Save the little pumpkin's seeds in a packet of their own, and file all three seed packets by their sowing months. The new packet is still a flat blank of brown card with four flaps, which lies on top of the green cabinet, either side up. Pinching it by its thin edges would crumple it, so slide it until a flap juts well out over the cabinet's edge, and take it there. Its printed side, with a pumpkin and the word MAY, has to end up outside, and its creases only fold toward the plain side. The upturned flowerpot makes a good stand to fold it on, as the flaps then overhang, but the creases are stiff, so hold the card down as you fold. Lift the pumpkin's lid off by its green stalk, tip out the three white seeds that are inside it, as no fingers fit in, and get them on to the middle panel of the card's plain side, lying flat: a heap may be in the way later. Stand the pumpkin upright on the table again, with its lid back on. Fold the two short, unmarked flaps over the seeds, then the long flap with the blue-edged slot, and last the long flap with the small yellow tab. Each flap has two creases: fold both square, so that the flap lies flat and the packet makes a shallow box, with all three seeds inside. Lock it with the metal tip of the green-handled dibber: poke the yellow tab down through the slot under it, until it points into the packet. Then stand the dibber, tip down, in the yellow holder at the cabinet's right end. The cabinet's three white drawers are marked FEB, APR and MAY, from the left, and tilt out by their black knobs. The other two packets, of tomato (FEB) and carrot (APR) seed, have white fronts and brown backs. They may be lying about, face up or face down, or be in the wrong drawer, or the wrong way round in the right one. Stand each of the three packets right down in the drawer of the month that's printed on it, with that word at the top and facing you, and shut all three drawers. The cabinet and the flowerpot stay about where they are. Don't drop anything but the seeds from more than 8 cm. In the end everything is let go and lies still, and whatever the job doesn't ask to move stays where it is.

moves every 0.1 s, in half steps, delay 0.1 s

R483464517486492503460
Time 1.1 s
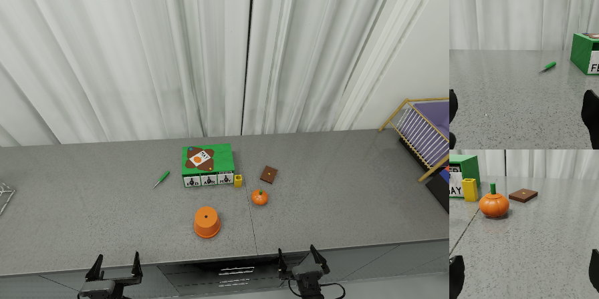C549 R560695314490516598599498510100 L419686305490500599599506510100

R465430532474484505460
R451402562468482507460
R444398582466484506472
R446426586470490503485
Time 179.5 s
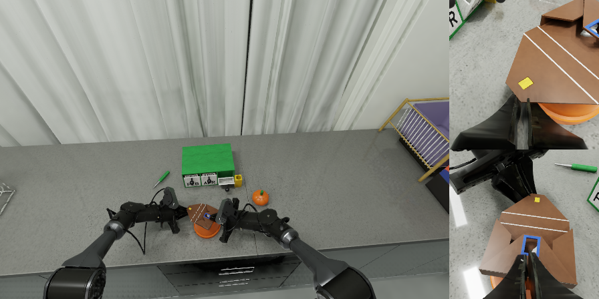C549 R488689337418551528531498595000 L469698347575557534541500409000

R518552499490504490500 L508462498
R518552501488504489500 L512464495
R518552499491504488500 L514468493
R518552499490504490500 L516470493
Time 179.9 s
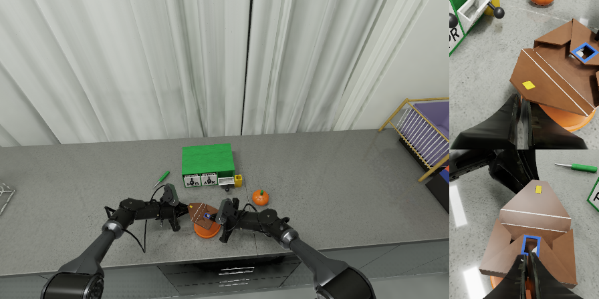C549 R488689337418551528531498595000 L471692346576556533540500409000

R518552501490504490500 L516470493
R518552501488504489500 L516470493
R518552499491504488500 L516470495
R518552501488504489500 L522470491
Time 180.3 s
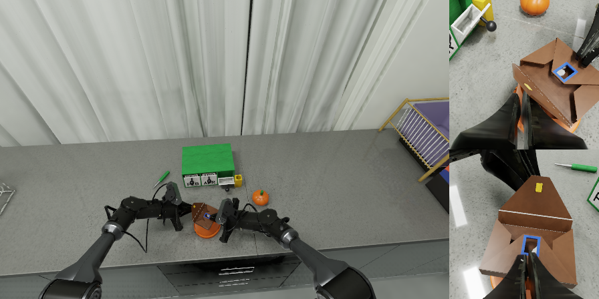C549 R488689337418551528531498595000 L474687344576556533540500408000

R518552501490504490500 L529472489
R518552501490504490500 L524480491
R518552499488504489500 L518488499502494502500
R518552499490504490500 L514496507504494502500
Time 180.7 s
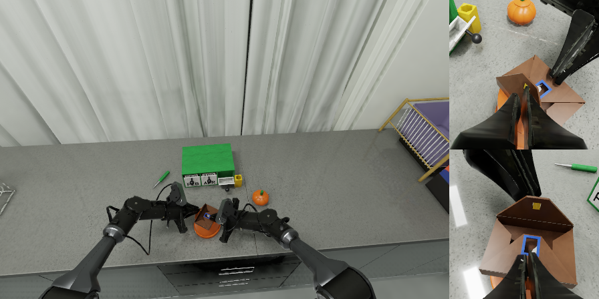C549 R488689337418551528531498595000 L479682340577556530538498407000

R518552501488504489500 L512500509504494502500
R518552501488504489500 L510506510504492502500
R518552499490504490500 L509508512504492502500
R518552501490504490500 L507514512502492502500
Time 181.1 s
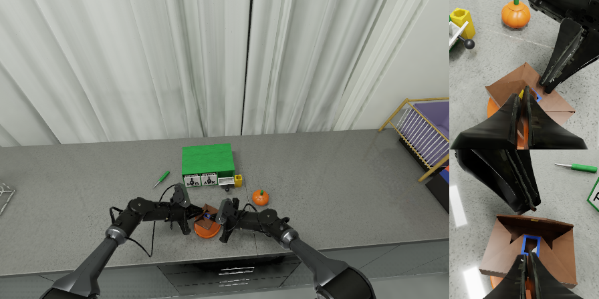C549 R488689337418551528531498595000 L482682339577556530537499407000

R518552501488504489500 L507518512502492502500
R518552499489504487500 L505520512502490502500
R518552499488504489500 L503524512502492502500
R518552501490504490500 L501526514502492502500
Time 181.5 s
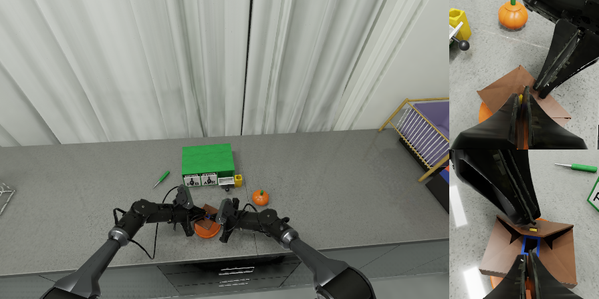C549 R488689337418551528531499595000 L485683338577556530537499407000

R518552501491504488500 L501528516502492504500
R518552501491504488500 L497524516502492504500
R518552501490504490500 L493528516502492504500
R518552499490504490500 L489532516502492504500
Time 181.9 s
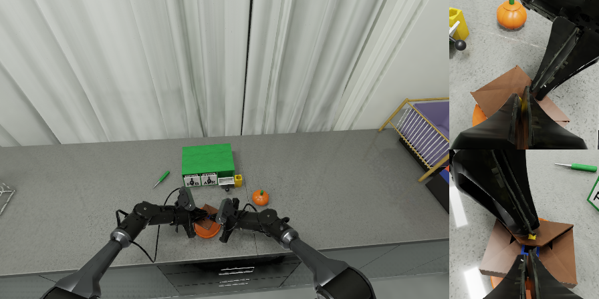C549 R488689337418551528532499595000 L486684337577556531538499407000

R518552499491504488500 L487536515502494504500
R518552499491504488500 L487536517502494504500
R518552501490504490500 L487534515500494506500
R518552499490504490500 L485528517500492506500
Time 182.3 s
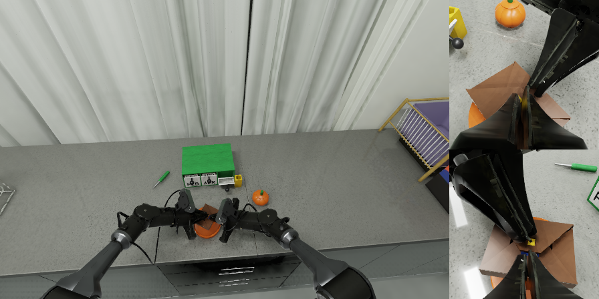C549 R488689337418551528532499595000 L486686337578555531537500407000

R518552499490504490500 L485524519500492506500
R518552501491504488500 L485522519500492506500
R518554499491504488500 L487522517500492506500
R518552501490504490500 L487522517500492506500
R518552499490504490500 L489518516500492504500
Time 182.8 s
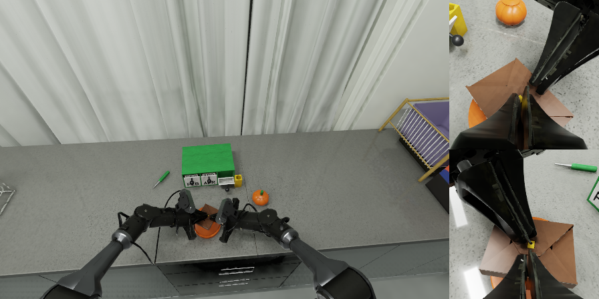C549 R488689337418551528532499595000 L486687337577555531538500407000

R518552499490504490500 L491518512500494504500
R518552501491504488500 L492516508
R518552499491504488500 L494516506
R518552501490504490500 L494514502
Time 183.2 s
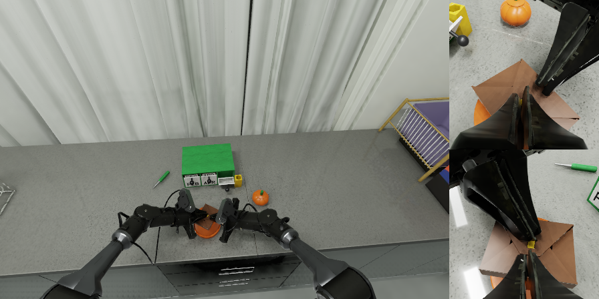C549 R488689337418551528532499595000 L485687338577555533539500408000

R518552499490504490500 L496514500
R518552499490504490500 L496514500
R514536501491504488500 L496488506496498504538
R510518502491504488500 L494462510496496504538
R506508504490504490500 L473466527494490506527
R504498504492504492500 L456472538494488506507
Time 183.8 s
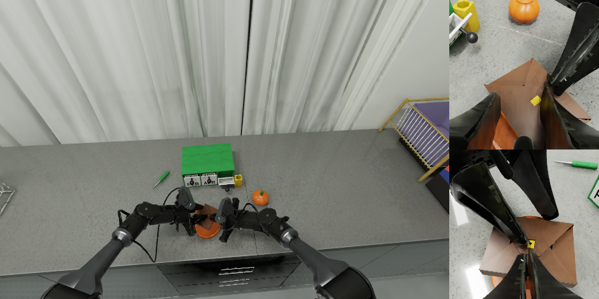C549 R488689337420553527532500595000 L483687341574558535543501410034

R500488504496502494500 L448476548494486506500
R510474502 L444478552496484506500
R518460499 L442476553496482506500
R524448497 L442476553496482506500
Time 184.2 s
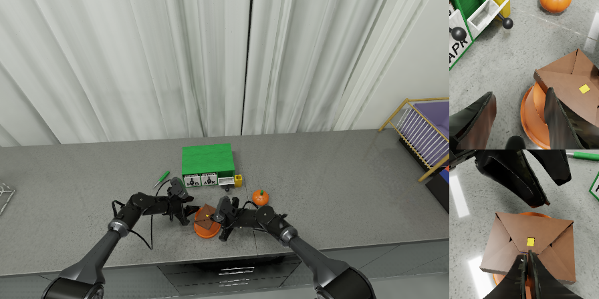C549 R489689337423558526532501595000 L474687350567563539551499414038

R516450499 L442478553496482506500
R506454502504504506500 L442480553496482506500
R500462506506504506500 L442480553498482506500
R525450513506514508500 L442482553498482506500
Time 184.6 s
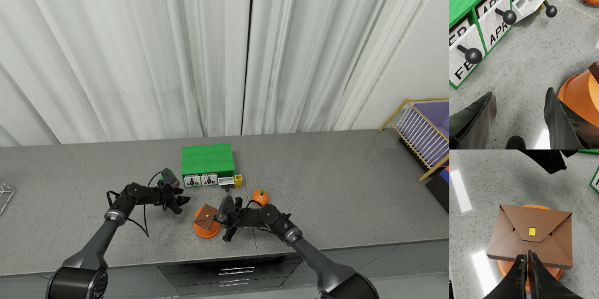C549 R492688335424560524532502595000 L464689360559569542560496420038

R551438518506524508500 L442484553500480506500
R571430521504532508500 L442486553500480508500
R555446514502526506500 L460480538502486506500
R557450513502526506500 L460480538504486506500
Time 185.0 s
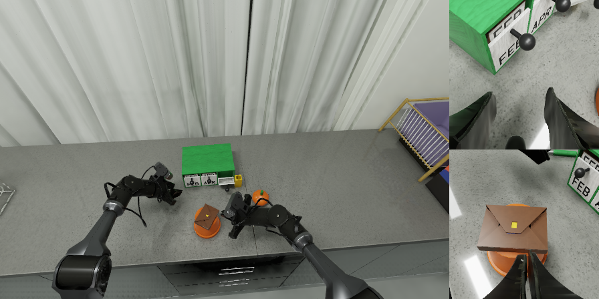C549 R499682337426559533541501591000 L454692368551574544569496427038

R565448515502530504500 L454484544504486506500
R577442519502534504500 L446486552504482506500
R559452519504528506500 L458480540504486504500
R533462515504518506500 L456480542504486506500
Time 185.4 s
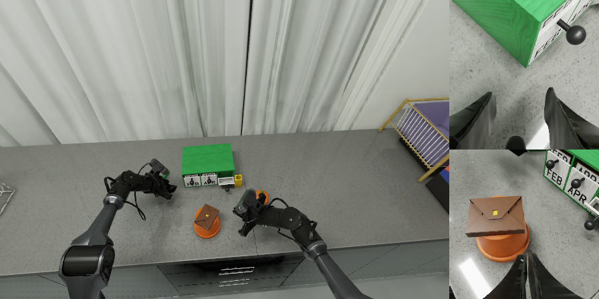C549 R510677338432560541553502585000 L447697375545577545574495433038

R513470515506510506500 L452482548506484508500
R505474512506508506500 L446484550506482508500
R503474514506506506500 L458476538508486506500
R503474514506506506500 L462468536508488506500
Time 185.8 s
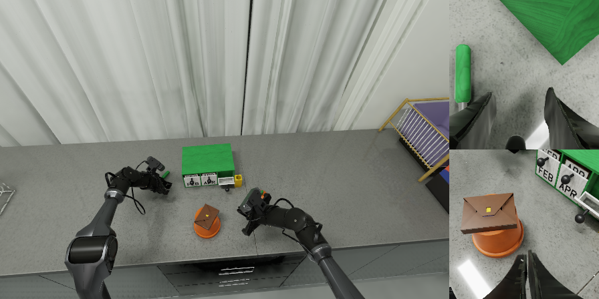C549 R512676338433560543555503583000 L440702382539580545579495439038

R503474514508508506500 L466464535510488506500
R501474512506506506500 L469462533510490506500
R499478512506506504500 L473460529510490506500
R500484510504504504500 L477456525512492507500
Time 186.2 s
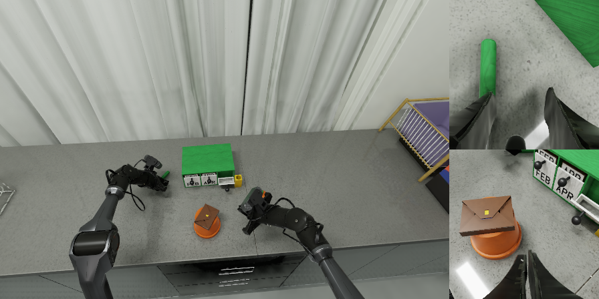C549 R513674339433559545557502582000 L435705386535582545583496444038

R500492506 L479452521512494507500
R500496502 L481450519512494505500
L481450521512494505500
L481450519512494505500
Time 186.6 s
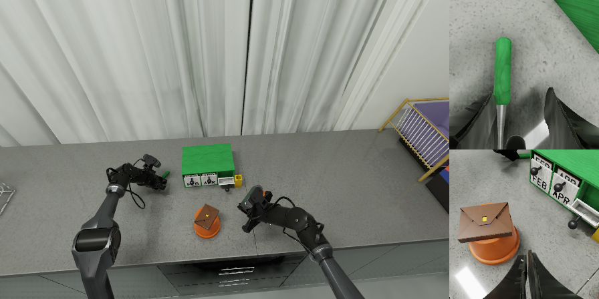C549 R513673339433558546558503581000 L432707389533583545584496446038

L483448519512494507500
L487446515514496505500
L489442512514498505500
L494440510514498505500
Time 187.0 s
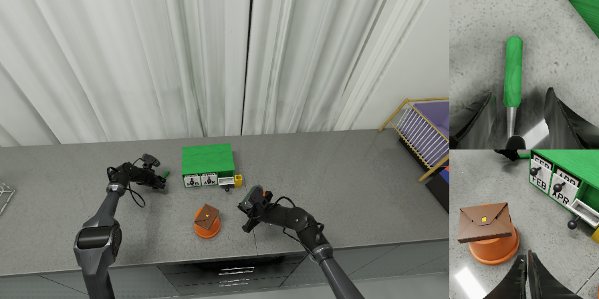C549 R513673340433558546558503581000 L431708390531584545585496448038

L494440510514498505500
L494440510516498505500
L496440510516498505500
L496446508514498503500
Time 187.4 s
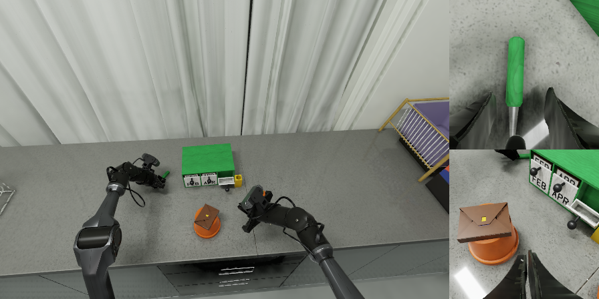C549 R513673340433557546558502581000 L430707390531584545585497448038

L496456508512498503500
L498474506508500500500
L498490504
L498498504
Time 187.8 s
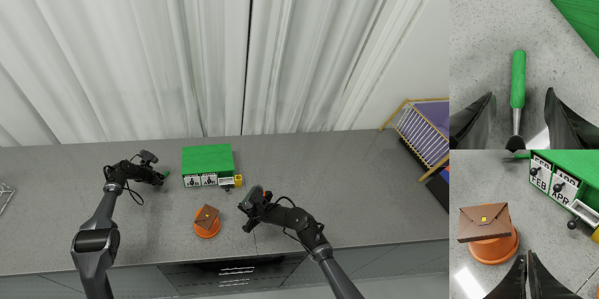C549 R513673340433557546558502581000 L430702391530582549586500448038

hold
hold
hold
hold
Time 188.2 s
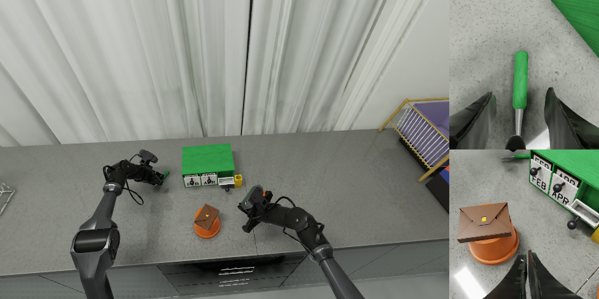C549 R513673340433557546558502581000 L430701391529581550586501448038

L500516502500498500500
L500530504
L500538506498496500500
L502538502
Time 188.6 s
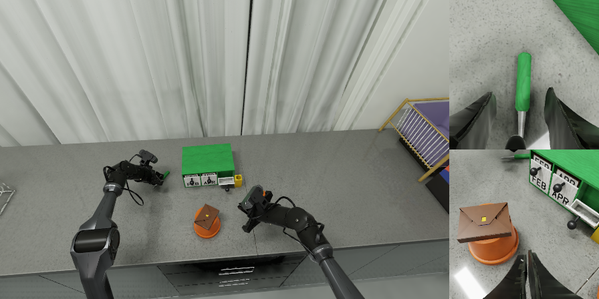C549 R513673340433557546558502581000 L429702392529581552586502449038

L502540502
L504540500
L504538500
L506538500
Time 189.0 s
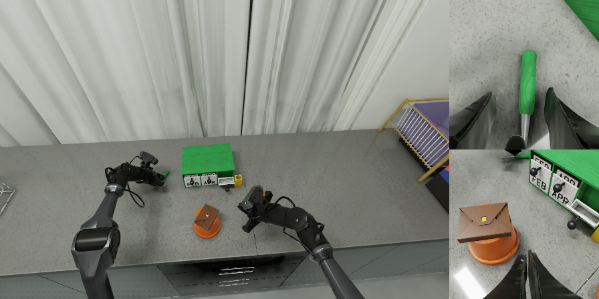C549 R513673340433557546558502581000 L429706393528580552587502451038

L506536500
L508534498
L508528498
L508524496
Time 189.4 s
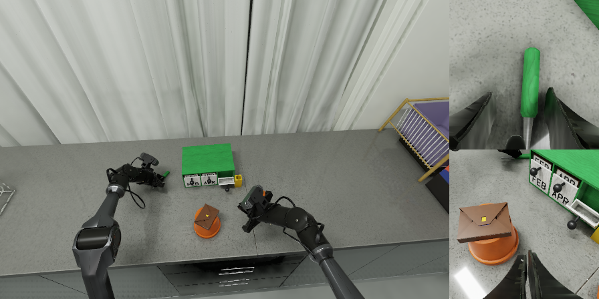C549 R513673340433557546558502581000 L429708393528580553587502451038

L508520496
L508518494
L508520494
L508520494
L508516496
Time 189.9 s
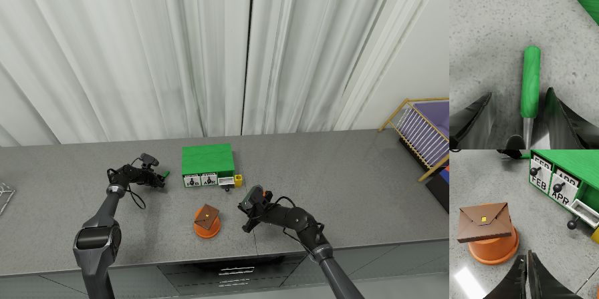C549 R513673340433557546558502581000 L429709393528581552587501451038

L506510498
L502504498
hold
hold
